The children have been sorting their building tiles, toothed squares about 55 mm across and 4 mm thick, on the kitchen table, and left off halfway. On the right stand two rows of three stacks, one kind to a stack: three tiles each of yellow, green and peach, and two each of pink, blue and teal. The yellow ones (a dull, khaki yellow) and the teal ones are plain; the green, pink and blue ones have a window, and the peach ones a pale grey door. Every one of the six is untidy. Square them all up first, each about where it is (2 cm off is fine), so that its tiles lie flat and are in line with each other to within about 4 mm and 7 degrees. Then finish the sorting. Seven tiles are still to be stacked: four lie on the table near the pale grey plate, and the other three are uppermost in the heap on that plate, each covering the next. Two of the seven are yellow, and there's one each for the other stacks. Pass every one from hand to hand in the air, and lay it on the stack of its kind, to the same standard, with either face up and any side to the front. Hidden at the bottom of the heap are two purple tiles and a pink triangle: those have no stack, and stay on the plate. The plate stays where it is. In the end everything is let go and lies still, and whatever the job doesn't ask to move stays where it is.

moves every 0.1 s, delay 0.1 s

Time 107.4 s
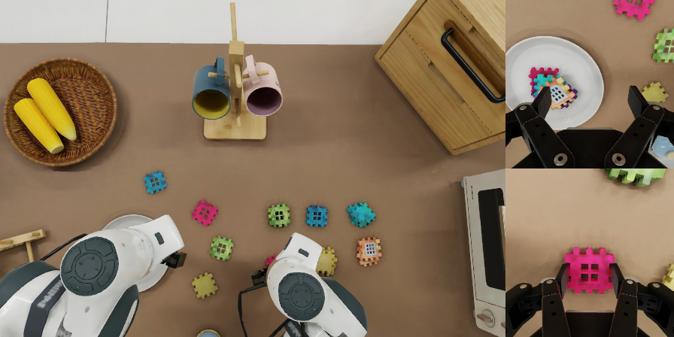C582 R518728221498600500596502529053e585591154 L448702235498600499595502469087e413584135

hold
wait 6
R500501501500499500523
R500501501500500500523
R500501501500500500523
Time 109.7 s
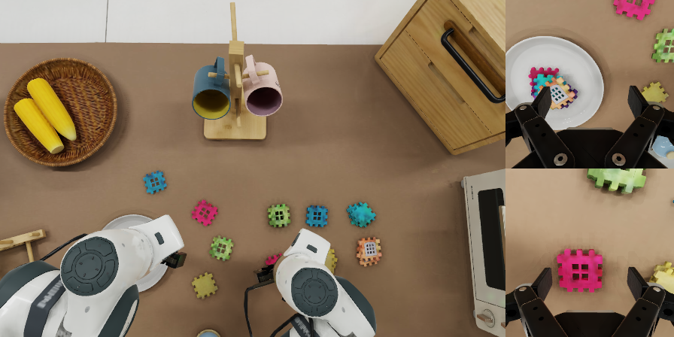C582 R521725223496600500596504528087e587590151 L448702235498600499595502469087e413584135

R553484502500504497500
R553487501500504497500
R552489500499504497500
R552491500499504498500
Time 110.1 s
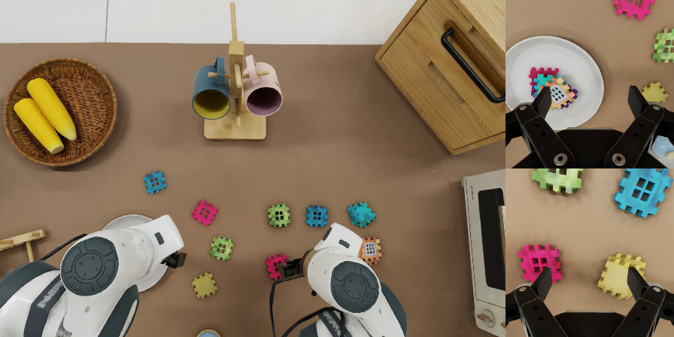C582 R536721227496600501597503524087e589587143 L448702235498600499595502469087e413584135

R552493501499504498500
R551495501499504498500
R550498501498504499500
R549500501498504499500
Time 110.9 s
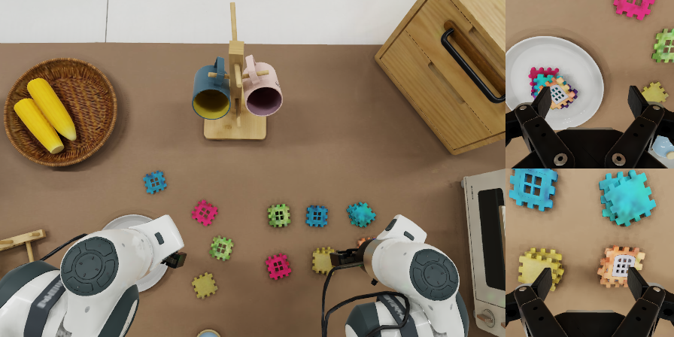C582 R564720231497600501599502515087e592586137 L448702235498600499595502469087e413584135

R524507499499503499500
R521507500
R518509501500502499500
R514511502500502499500
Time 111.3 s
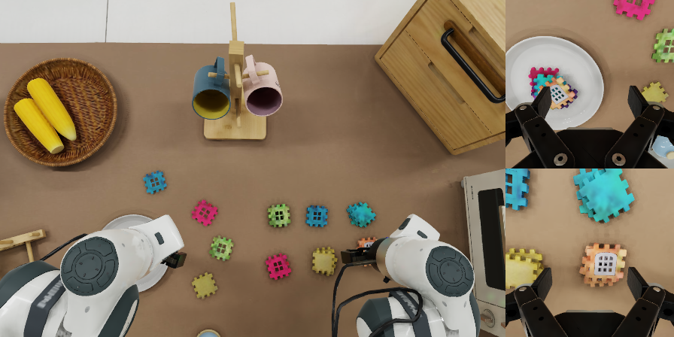C582 R571721231497600500599503512087e593586137 L448702235498600499595502469087e413584135

R511512502500502499500
R509512502499502499500
R508512502
R507513502
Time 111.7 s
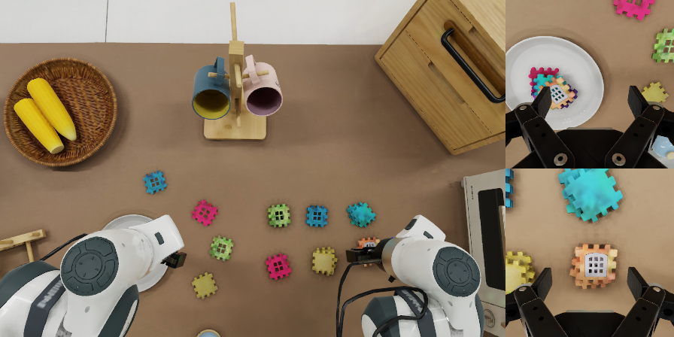C582 R573723231497600501600503509087e593586138 L448702235498600499595502469087e413584135

R506514502
R504513502
R503510502
R503508502
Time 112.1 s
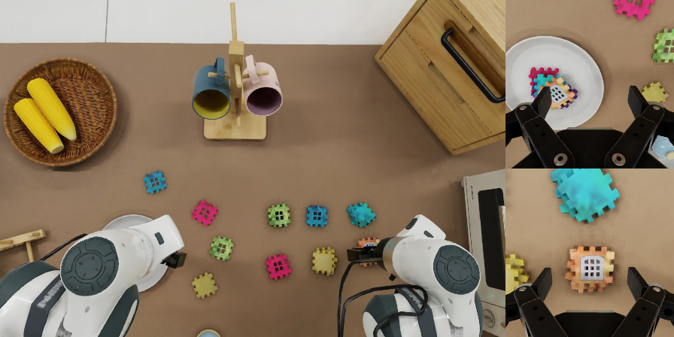C582 R574725231497600500600503509087e594586140 L448702235498600499595502469087e413584135

R503506502
R503505502
R502505502
R502505502
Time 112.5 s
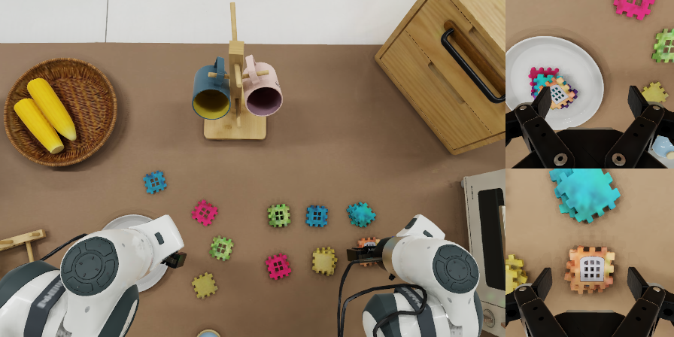C582 R575726231497600500600503509087e594586141 L448702235498600499595502469087e413584135

R502505502
R501504502
R501503502
R501503502
R501503502
R501503502
R501503502
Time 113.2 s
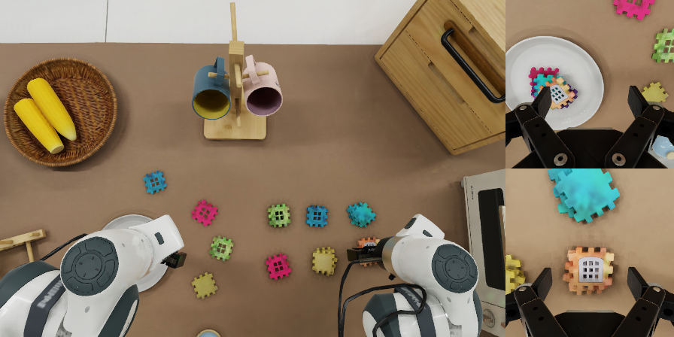C582 R575726231498600500599502510087e594586141 L448702235498600499595502469087e413584135

R501502502
R500502502
R499501502
R499500502
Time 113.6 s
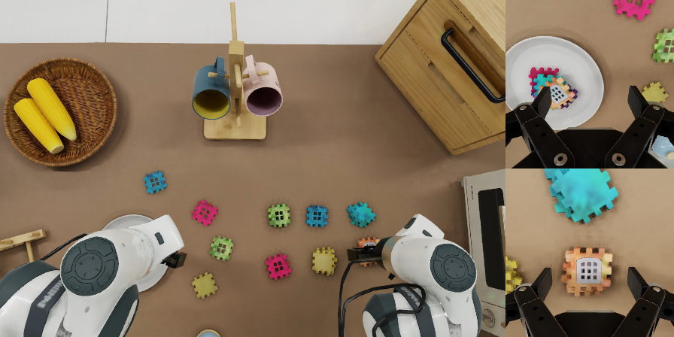C582 R575727231498600500600502510087e594587142 L448702235498600499595502469087e413584135

R499499502
R499499502
R499499502
R499499502
R499499502
R499499502
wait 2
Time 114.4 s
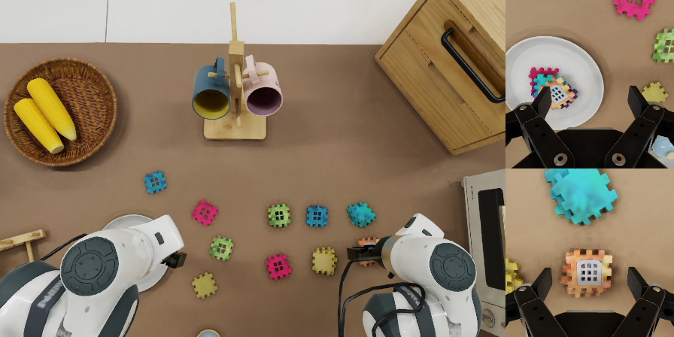C582 R575727232498600500600502509087e594587142 L448702235498600499595502469087e413584135

hold
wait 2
R500500499500501500460
R500500499500501500460
R500500499500500500460
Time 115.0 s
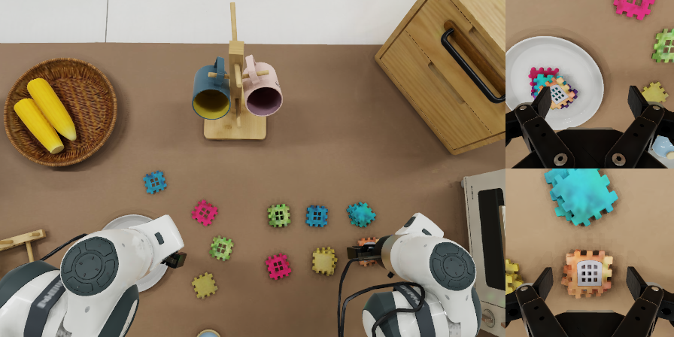C582 R575727232498600500600502509077e594587142 L448702235498600499595502469087e413584135

R500500499500500500474
R500500499500500500491
R500500498500500500492
R500500498500500500492
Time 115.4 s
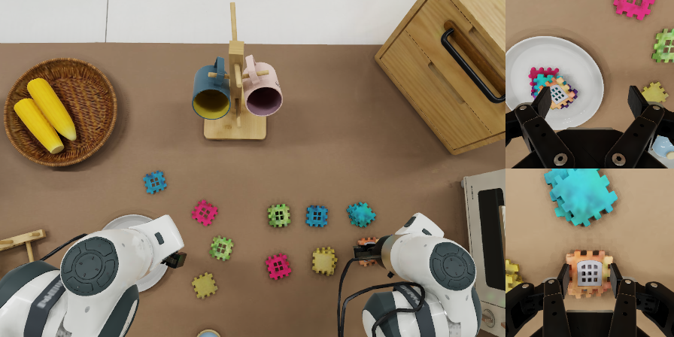C582 R575727232498600500600502508051e594587142 L448702235498600499595502469087e413584135

R500500498500500500492
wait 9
R500496499
R500493499
R499492498500506500490
R497492498499512500490
R496494497499517500490
R494496497499519500490
R494498497499514500490
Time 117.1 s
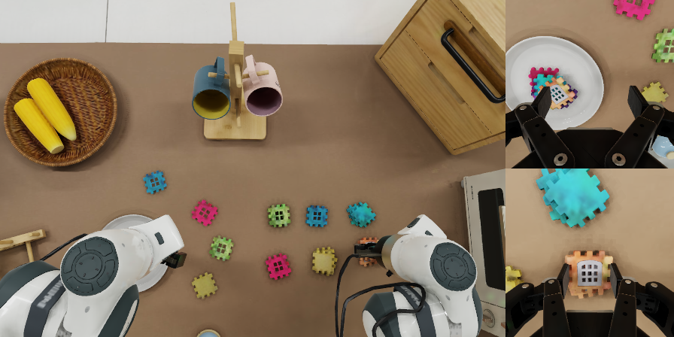C582 R575726232498600500600502497051e594587142 L448702235498600499595502469087e413584135

R495500497499508500490
R497500497499504500490
R498500498
R498499499
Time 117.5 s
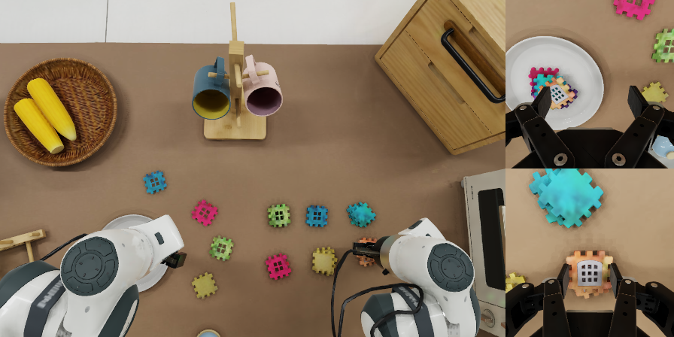C582 R574727231498600500599502488051e594587142 L448702235498600499595502469087e413584135

R497499499
R497499499500500501525
R497499499500500501525
R497499499500500501525
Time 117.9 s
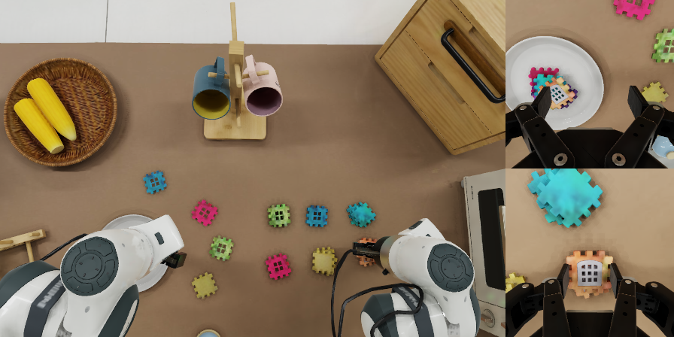C582 R574727231498600500599502487056e594587142 L448702235498600499595502469087e413584135

R497498500500500501514
R497498500
R497498500
R497498500
R497498500
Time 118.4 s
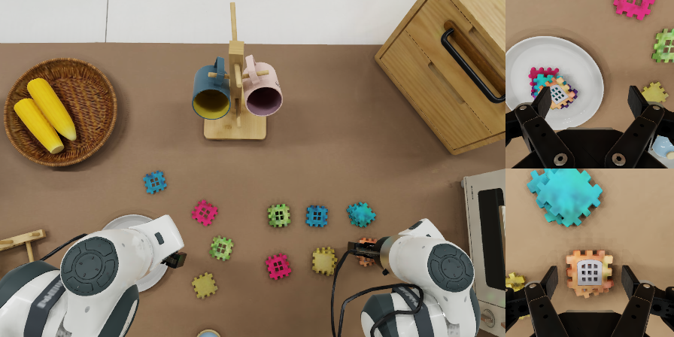C582 R574727231498600500599502487076e594587142 L448702235498600499595502469087e413584135

R498498500
hold
R501498501
R501500501
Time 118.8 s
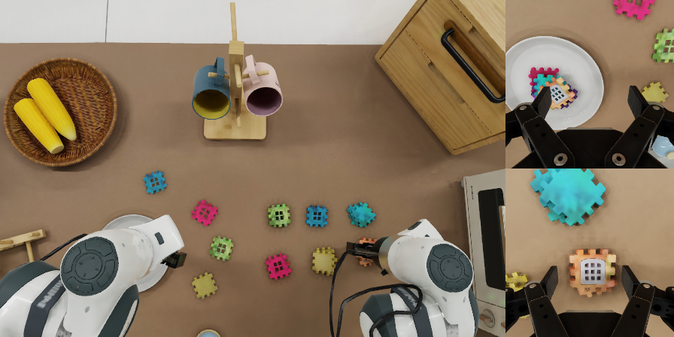C582 R573727231498600500599502487076e594587142 L448702235498600499595502469087e413584135

R501502500
R501504500
R501506500
R501506500
R501506500
R501505501
R501505501
R501505502
R501505502
R501505502
R500505502
R500505502
R500504502
R500503502
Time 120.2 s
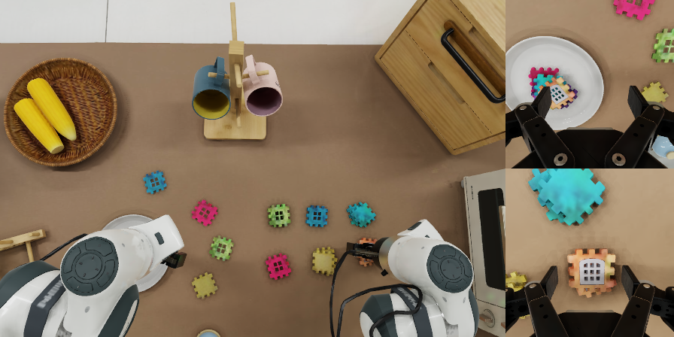C582 R574727231498600500599502487076e594587142 L448702235498600499595502469087e413584135

R501503502
R501502502
R501502502
R500502502
R500502502
R500502502
R500502502
R500502502
R500502501
R501502501
hold
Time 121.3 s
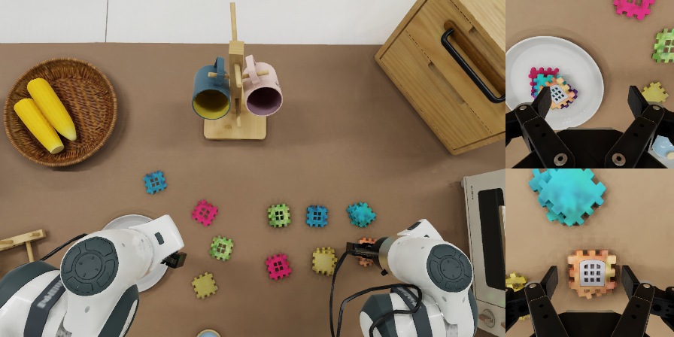C582 R574728231497600500599503487076e594587143 L448702235498600499595502469087e413584135

hold
hold
R500500501500500499466
R500500501500500499466
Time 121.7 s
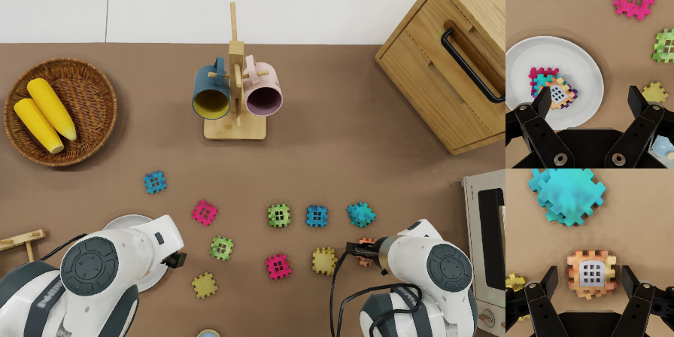C582 R574728231497600500599503487075e594587143 L448702235498600499595502469087e413584135

R500500501500500499468
R500500501500500500485
R500500501500500500491
R500500501500500500491
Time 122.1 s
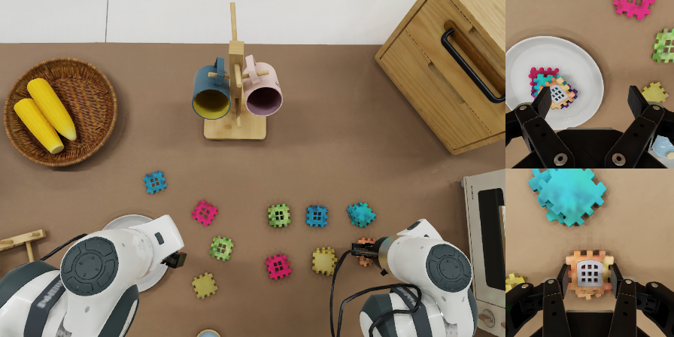C582 R574728231498600500599502488051e594587143 L448702235498600499595502469087e413584135

R500500501500500500491
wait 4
R500497501
R500493500
R501493499500494500490
R501493496500488500490
R501493494500484500490
R502493492500482500490
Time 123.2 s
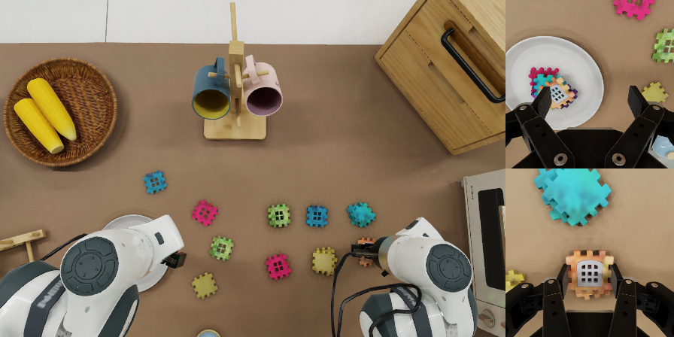C582 R574728231498600500600502495051e594587143 L448702235498600499595502469087e413584135

R502494490500481500490
R502495488500480500490
R502497489500486500490
R501498490500493500490
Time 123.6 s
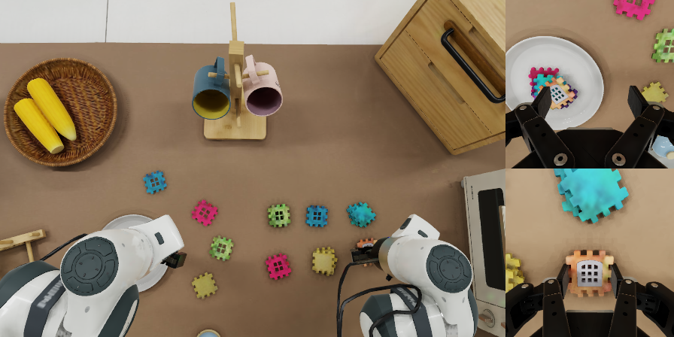C582 R574728230498600500599502515051e594587143 L448702235498600499595502469087e413584135

R501498491
R501498492
R501498492
R501498492
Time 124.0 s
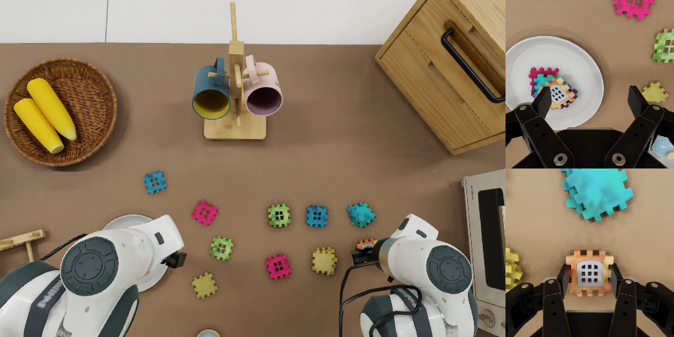C582 R574728230498600500598502520051e594587142 L448702235498600499595502469087e413584135

R501498492500500500525
R501498492500500500525
R500498492500500500525
R500497494500500500513
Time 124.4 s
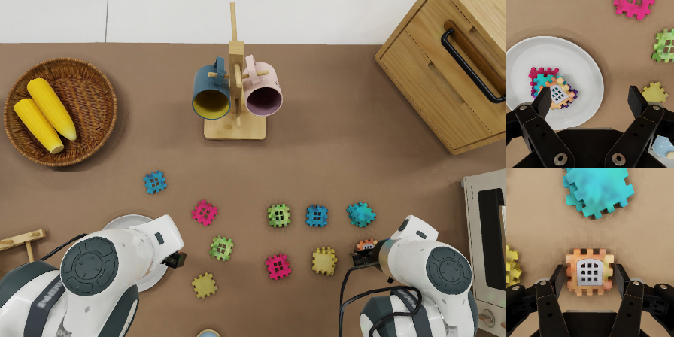C582 R574728229498600499598502520069e594587142 L448702235498600499595502469087e413584135

R500496497
R500495498
R500495498
R500495498
R500495498
R500495498
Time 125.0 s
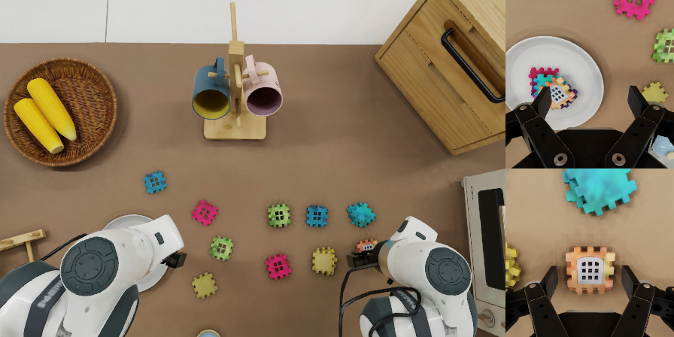C582 R574729229498600499598502520076e594587142 L448702235498600499595502469087e413584135

R500496497
R500498497
R500501497
R500504498
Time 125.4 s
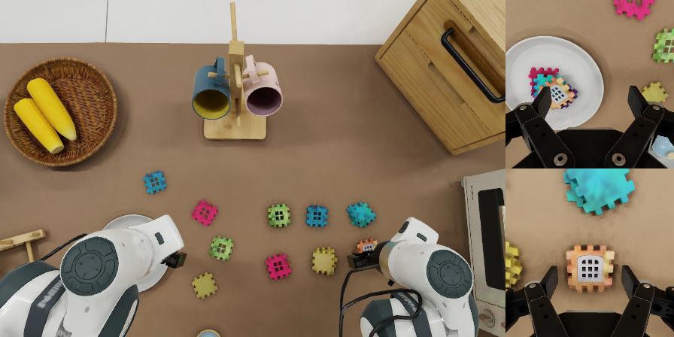C582 R574728229498600500598502520076e594586141 L448702235498600499595502469087e413584135

R499505499
R499505500
R499504501
R499504501
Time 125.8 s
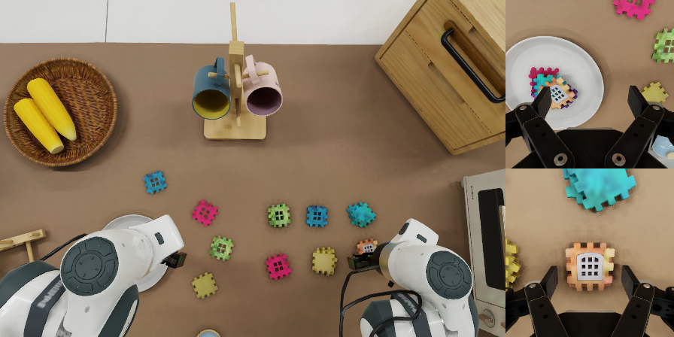C582 R575728228499600500598501520076e594586141 L448702235498600499595502469087e413584135

R499503502
R499503502
R498503502
R498503502
R498503502
R498503502
R499503502
R499503502
R499503501
R499503501
R499503501
R499503501
R499503501
R499503501
R499503501
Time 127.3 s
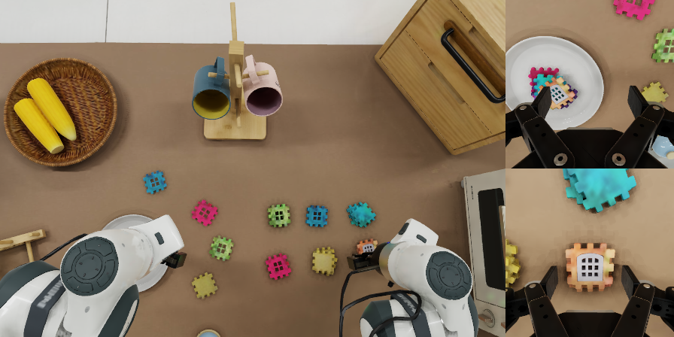C582 R574728228498600500598502520076e594586141 L448702235498600499595502469087e413584135

R499502501
hold
hold
hold
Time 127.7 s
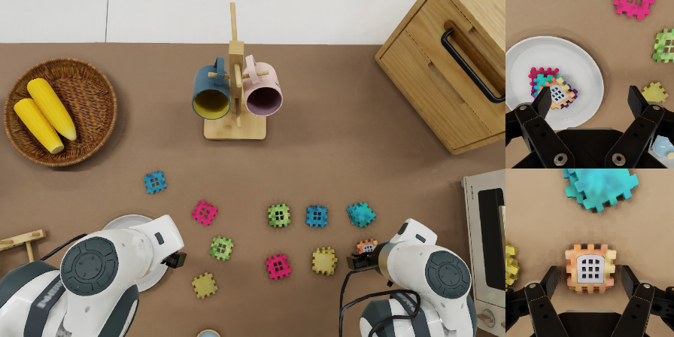C582 R574729228498600500598502520076e594587142 L448702235498600499595502469087e413584135

R500499501
R500499501
hold
R500499501500501500466
R499499501500501500466
R499499501500501500468
R499499501500501500485
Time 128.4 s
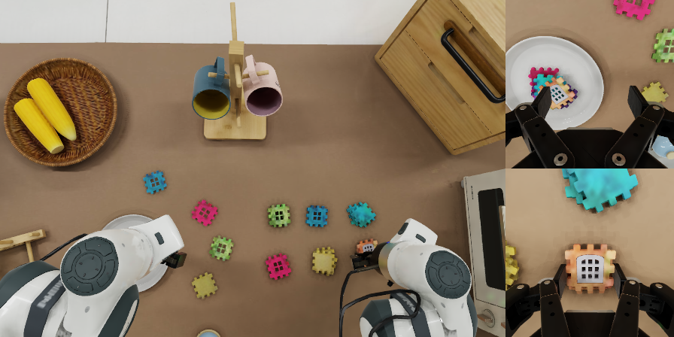C582 R574729228498600500598502520054e594587142 L448702235498600499595502469087e413584135

R499500500500500500491
R499500500500500500491
R499500500500500500491
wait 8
R499500500500501500524
R500500500500501500524
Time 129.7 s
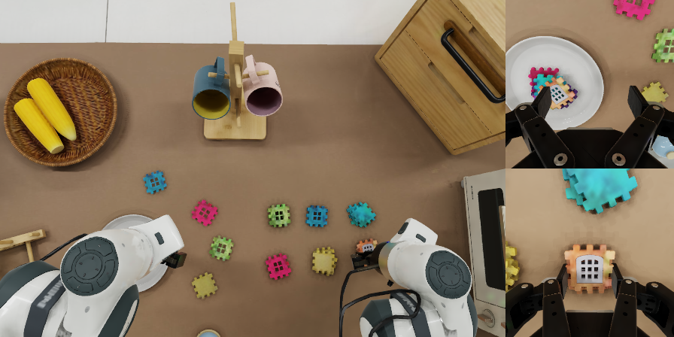C582 R574729228498600500598502520051e594587142 L448702235498600499595502469087e413584135

R500500500500501500524
R500500500500501500513
hold
hold
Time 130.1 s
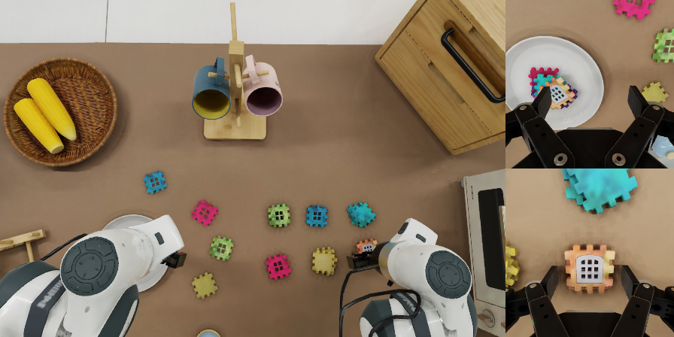C582 R574729228498600500598502520075e594587142 L448702235498600499595502469087e413584135

hold
hold
hold
hold
hold
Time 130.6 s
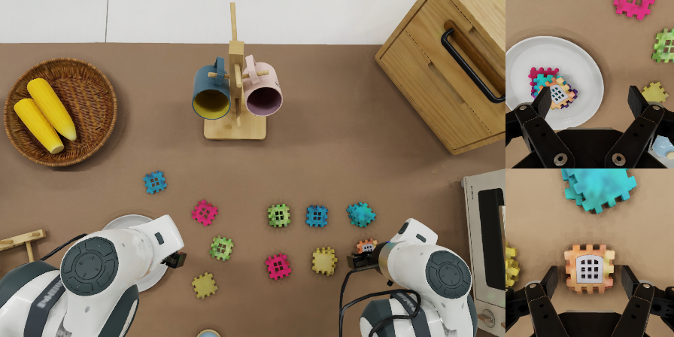C582 R574729228498600500598502519076e594587142 L448702235498600499595502469087e413584135

R500496500500500500512
R500493500500500500512
R500493500501477500510
R500493500501454500500
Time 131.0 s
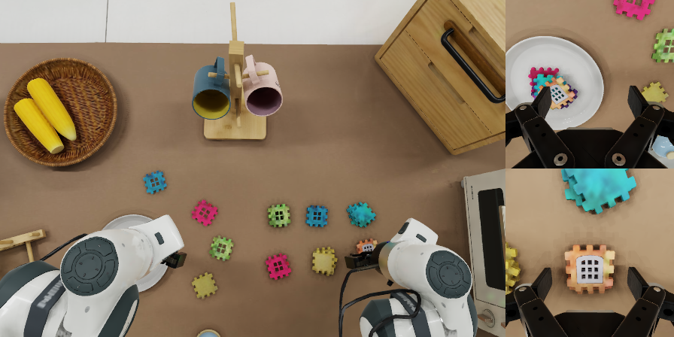C582 R574729228498600500598502521087e594587142 L448702235498600499595502469087e413584135

R501494499501436500500
R502494499502428500500
R503494499502424500500
R503495500502423500500
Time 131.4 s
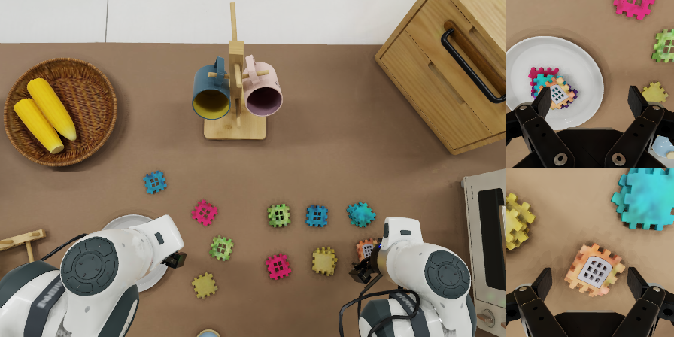C582 R574729228498600500570502571087e594587142 L448702235498600499595502469087e413584135

R503495500502422500500
R503495500502421500500
R503497500501443500500
R503500500501466500500
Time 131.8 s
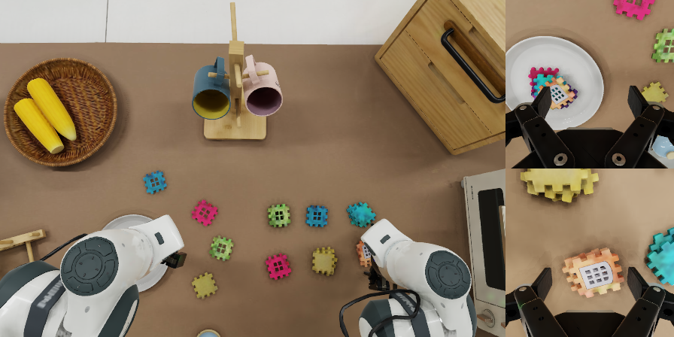C582 R574728228498600500503500600087e594586142 L448702235498600499595502469087e413584135

R502501500501483501500
R502503500500490501500
R502503500500494501500
R502502500500495500500
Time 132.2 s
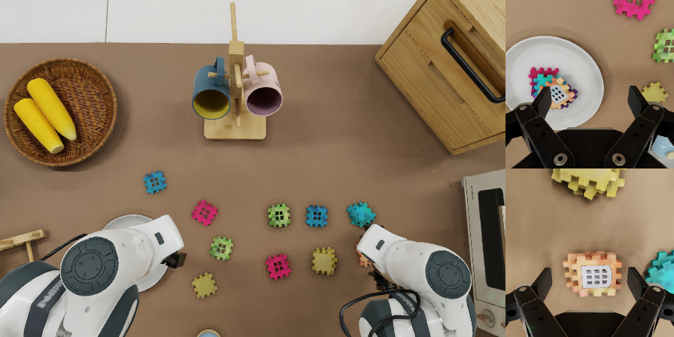C582 R574729228498600500484500599087e595586142 L448702235498600499595502469087e413584135

R502501500500496500500
R502500501501496500500
R503500501501496500500
R503500501501496500500
R503500500500496500500
R503500500500497500500
R503500500500497500500
R503500500500497500500
R503500500500497500500
R503500500500497500500
R503500500500497500500
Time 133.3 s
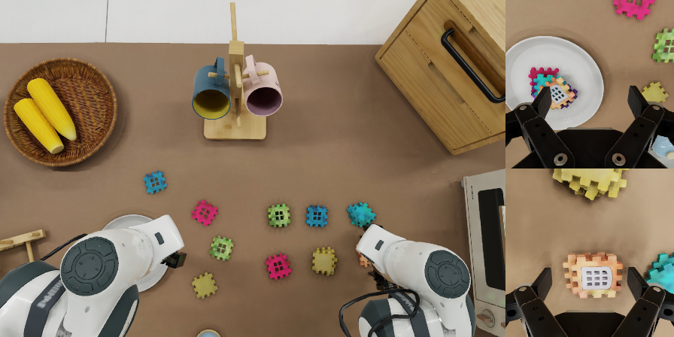C582 R574729228498600500483500599087e595587142 L448702235498600499595502469087e413584135

R502500500
hold
hold
hold
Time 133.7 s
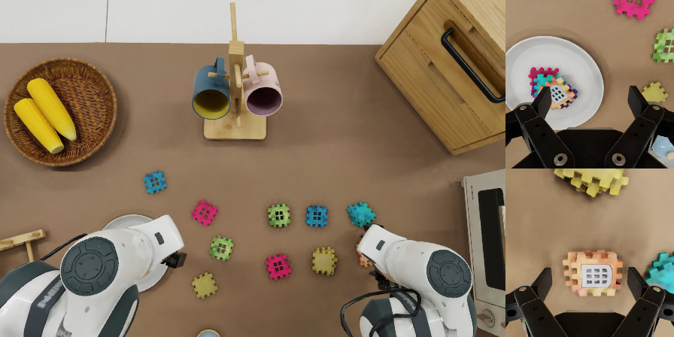C582 R574729228498600500481500598087e595587142 L448702235498600499595502469087e413584135

R501500499500499500460
R501500500500500500460
R501500499500500500460
R500500499500500500474
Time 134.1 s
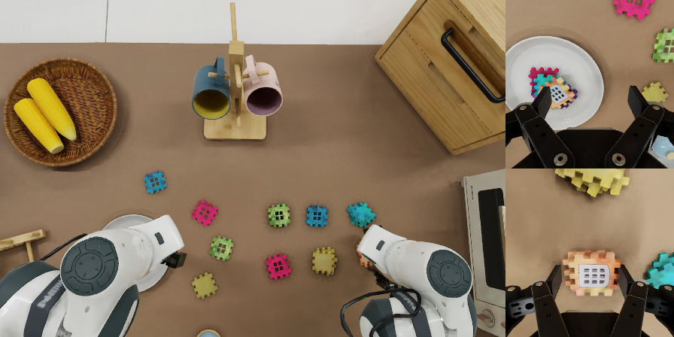C582 R574729228498600500480500598061e595587142 L448702235498600499595502469087e413584135

R500501499500500500487
R500501499500500500487
R500501499500500500487
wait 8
R500501499500500500521
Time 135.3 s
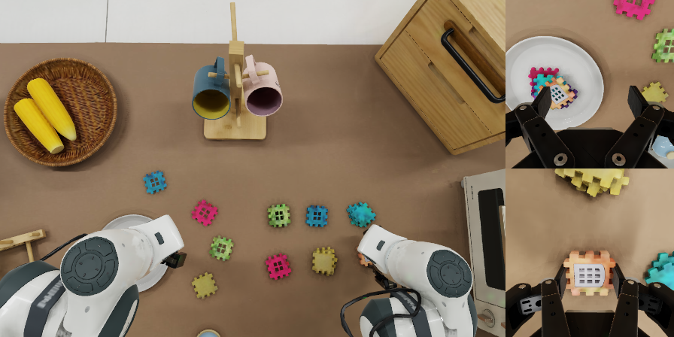C582 R574729228498600500480500598055e595587142 L448702235498600499595502469087e413584135

R500501499500500500521
R500501499500500500521
R500499501501500500510
R500497503
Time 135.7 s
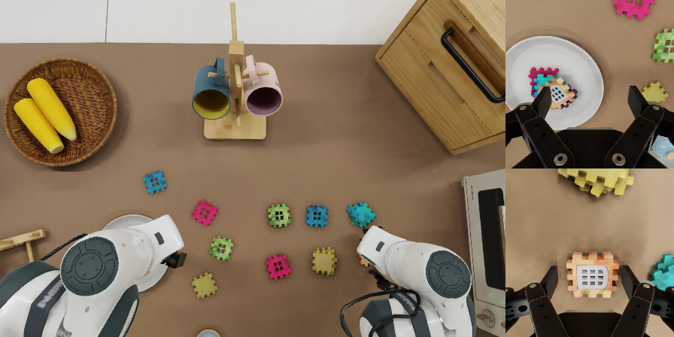C582 R574730227498600499480500598076e595587142 L448702235498600499595502469087e413584135

R500497503
R500497502
R500497502
R500497502
R500497502
R500497502
R491487500500500500512
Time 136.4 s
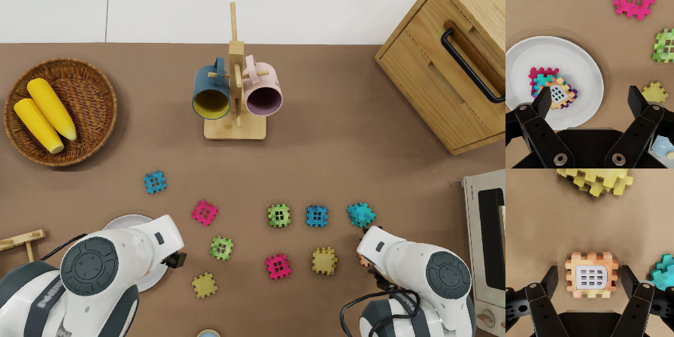C582 R574730228498600500480499598075e595587142 L448702235498600499595502469087e413584135

R482477498500500500512
R469474496500504500511
R459475492499508500500
R452478490498511500500
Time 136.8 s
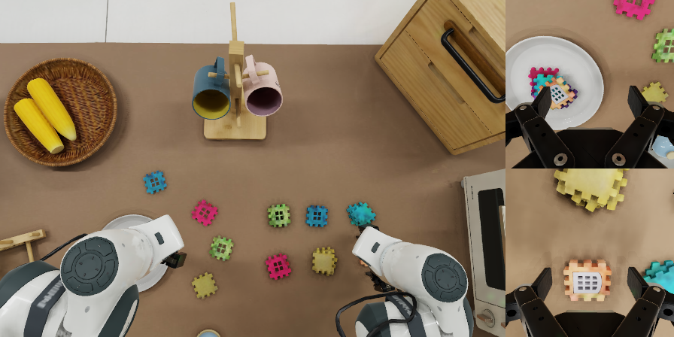C582 R569727228497600501480498598087e594586140 L448702235498600499595502469087e413584135

R462484490498510499500
R465490491498511499500
R470494492498512499500
R472497493497512499500
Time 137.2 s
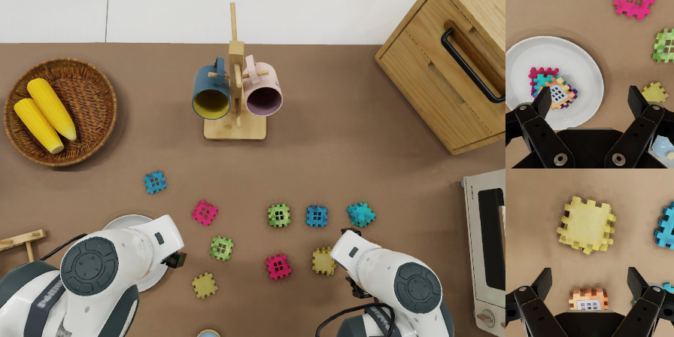C582 R557723226497600502488497599087e592586137 L448702235498600499595502469087e413584135

R475498494497510499500
R478501496497510499500
R482503497497510499500
R485505498497510499500
